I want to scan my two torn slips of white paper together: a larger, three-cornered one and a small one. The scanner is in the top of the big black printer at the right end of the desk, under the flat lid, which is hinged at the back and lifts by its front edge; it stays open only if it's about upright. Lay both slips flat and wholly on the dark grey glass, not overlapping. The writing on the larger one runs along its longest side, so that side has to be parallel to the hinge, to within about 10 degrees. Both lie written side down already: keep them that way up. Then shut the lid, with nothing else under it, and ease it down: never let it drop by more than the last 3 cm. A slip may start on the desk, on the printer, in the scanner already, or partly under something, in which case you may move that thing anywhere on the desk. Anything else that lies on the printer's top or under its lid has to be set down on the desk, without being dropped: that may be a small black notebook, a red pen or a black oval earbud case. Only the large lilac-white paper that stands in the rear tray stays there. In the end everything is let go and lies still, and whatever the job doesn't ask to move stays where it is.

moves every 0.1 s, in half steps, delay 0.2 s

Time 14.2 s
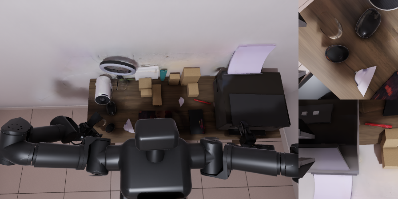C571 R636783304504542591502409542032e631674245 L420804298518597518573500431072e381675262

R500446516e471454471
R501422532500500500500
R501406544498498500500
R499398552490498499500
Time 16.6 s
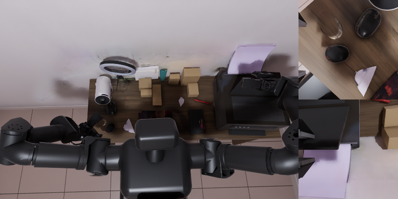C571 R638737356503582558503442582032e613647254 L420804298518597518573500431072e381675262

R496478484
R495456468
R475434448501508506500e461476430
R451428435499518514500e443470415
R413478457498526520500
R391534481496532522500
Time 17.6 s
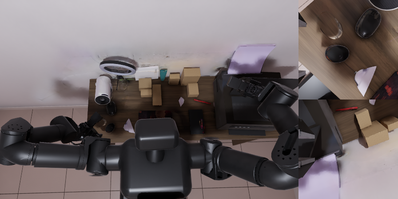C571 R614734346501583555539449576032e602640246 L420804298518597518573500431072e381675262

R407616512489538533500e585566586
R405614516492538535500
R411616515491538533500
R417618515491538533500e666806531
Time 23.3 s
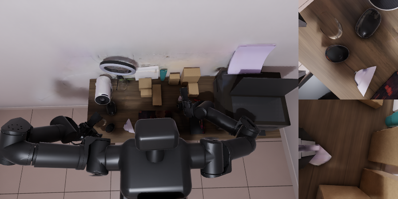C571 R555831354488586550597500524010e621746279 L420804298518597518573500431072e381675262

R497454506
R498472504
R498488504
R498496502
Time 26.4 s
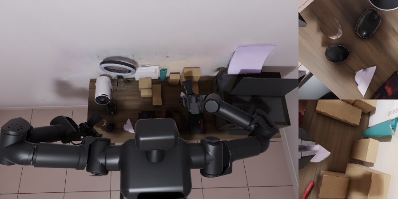C571 R555792349487587548597500525010e631725278 L420804298518597518573500431072e381675262

R623436467
R635458466
R639470466500500496491
R643488463
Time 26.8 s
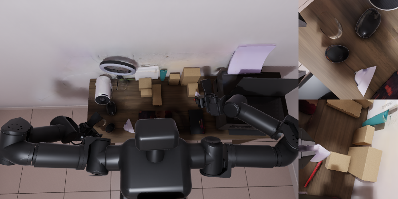C571 R576776343485586549596501528010e637694261 L420804298518597518573500431072e381675262

R647494467500502496491e472444420
R647506465498502498491e479472434
R645510467
R636518470500502498491
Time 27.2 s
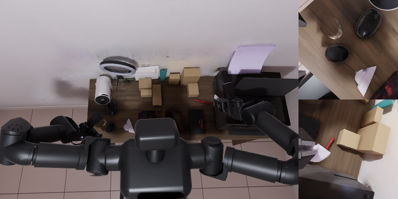C571 R603773336484586549595500531010e632676245 L420804298518597518573500431072e381675262

R624526469
R592528474
R570526479
R541528484e508518497
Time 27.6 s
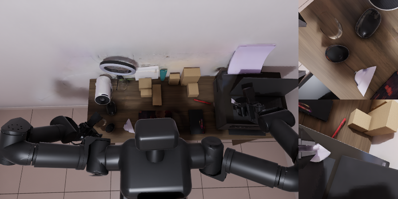C571 R628776331485586549595499531010e630674239 L420804298518597518573500431072e381675262

R524530483e508520497
R507518491
R504506498
hold
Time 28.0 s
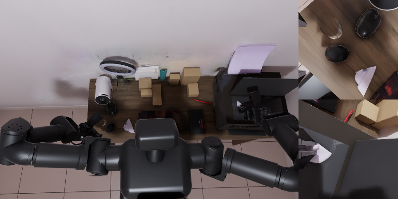C571 R635781328485586549595499530010e631676238 L420804298518597518573500431072e381675262

hold
hold
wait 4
R502502500500500500521
R500502500500500500521
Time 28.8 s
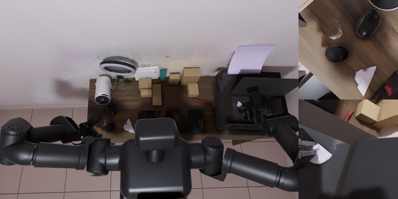C571 R635781327485586549595499530010e631677238 L420804298518597518573500431072e381675262

R500500500500500500517
R500500498500498500505
hold
hold
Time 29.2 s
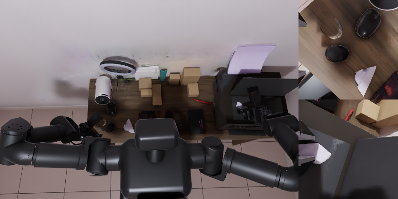C571 R636782328485586548595499530028e631677238 L420804298518597518573500431072e381675262

hold
R479488512
R456476523498500500500
R412470541496498500500
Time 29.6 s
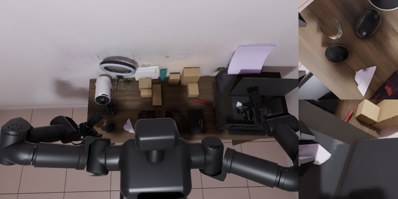C571 R635781328485586548595499530029e631677239 L420804298518597518573500431072e381675262

R386474550494496499500
R358482549494494499500
R356490543492494497500
R349500534490492497500e530580575
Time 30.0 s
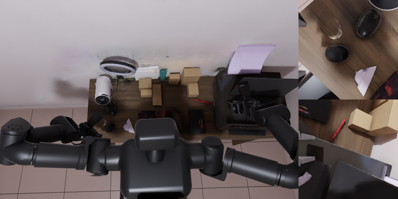C571 R619777335487588545596499529029e633679243 L420804298518597518573500431072e381675262

R348504530492492499500e525598590
R345508522492492499500
R349514516492494499500
R348524506490494499500
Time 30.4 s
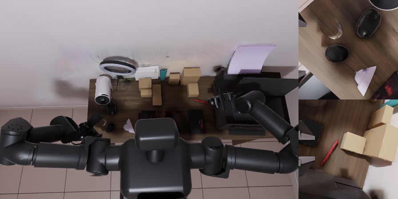C571 R590778341489592537595499531029e637695259 L420804298518597518573500431072e381675262

R351530499490494499500
R350536489490494501500
R352538485490496501500
R355542479490496499500e424568598
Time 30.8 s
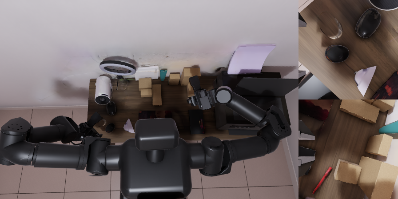C571 R561783341491595531594498534029e632717282 L420804298518597518573500431072e381675262

R357546474492496499500e417550593
R366548469
R366552464
R367556455e401546558
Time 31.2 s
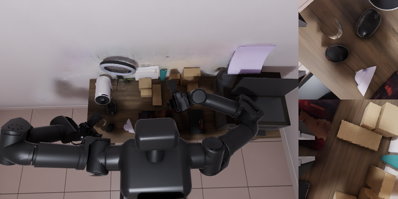C571 R533792338492596526594499535029e616733300 L420804298518597518573500431072e381675262

R368560451e395532557
R377560454
R378564450
R379570442e381534520
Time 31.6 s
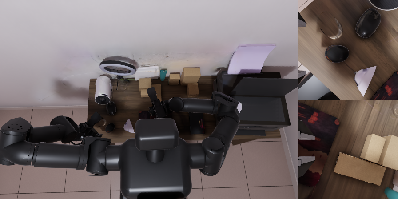C571 R506802330491596525594499535029e596743311 L420804298518597518573500431072e381675262

R381572440e379524516
R398566448
R406564449
R433556459
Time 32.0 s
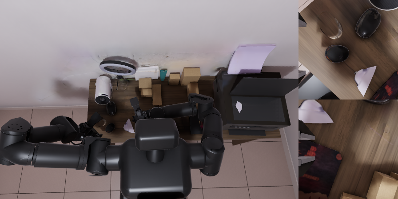C571 R482816320491596525594499535029e573750314 L420804298518597518573500431072e381675262

R457544470e449508491
R483524488e476498500
R493506495
hold
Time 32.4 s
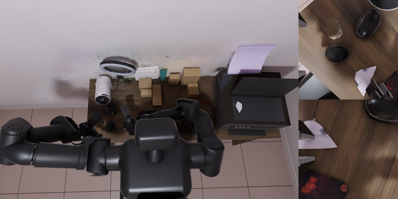C571 R470825313491597525593499535029e559755312 L420804298518597518573500431072e381675262

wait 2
R500506502
R500512500
R500512498
R500512496
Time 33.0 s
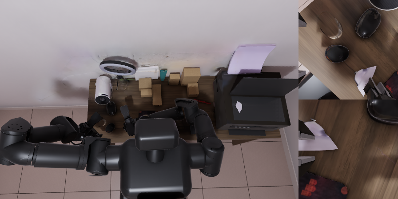C571 R470826313492596525593499536029e558755312 L420804298518597518573500431072e381675262

R500514496
R500514496
R500514496
R498514498
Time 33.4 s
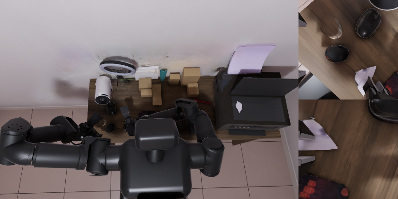C571 R470829313492596525593499536029e558755311 L420804298518597518573500431072e381675262

R500510498
R500510498
R498514498
R498516498
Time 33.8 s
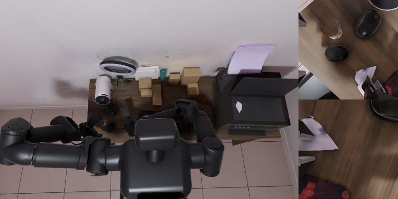C571 R470831313492596525593499535029e557756311 L420804298518597518573500431072e381675262

R498514498
R500508498
R500500500
hold
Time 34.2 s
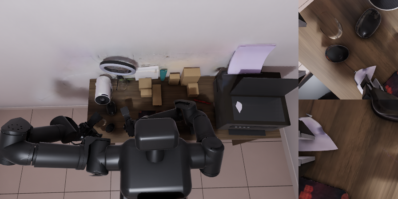C571 R470833313491596525593499535029e557756310 L420804298518597518573500431072e381675262

R500500500
hold
R502500500500500500470
R502500500500500500470
R502500500500500500481
R502502498500500500492
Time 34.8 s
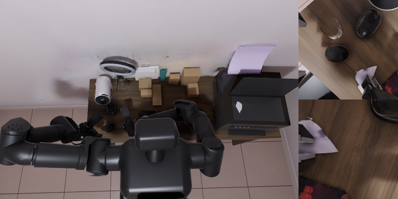C571 R469833313491596525593499536014e557756310 L420804298518597518573500431072e381675262

R502502498500500500492
R502502498500500500492
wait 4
R500480500
R500460500
R494450503
